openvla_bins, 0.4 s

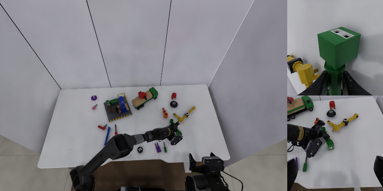R 280 294 793, -7 -42 91, 100 -2 7, 100. L 212 224 1106, 56 3 83, -62 68 40, 18. Camera 1071, -1 -56 -83

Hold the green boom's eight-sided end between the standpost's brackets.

128 128 128 128 128 128 255 129 117 112 131 130 128 0
